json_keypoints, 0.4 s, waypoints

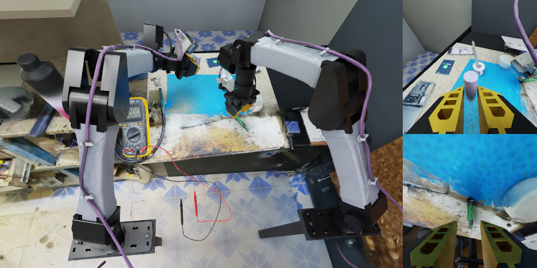R 374 -80 49, -13 -6 -99, 49 -87 -1, 34. L 551 64 113, 32 -86 -40, -93 -36 2, 17. Camera -28 101 584, 51 -6 -86, -7 -100 3
{"right": {"points": [389.5, -73.1, 167.9, 361.2, -56.6, 49.3, 387.7, -103.6, 48.7]}, "left": {"points": [512.6, 167.2, 160.3, 534.3, 57.5, 113.2, 568.5, 70.6, 112.6]}}

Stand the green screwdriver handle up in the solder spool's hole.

{"right": {"points": [382.9, -77.5, 170.5, 348.9, -65.4, 52.9, 375.3, -113.2, 53.0]}, "left": {"points": [512.7, 167.3, 160.1, 536.7, 58.4, 112.9, 566.0, 69.6, 112.4]}}
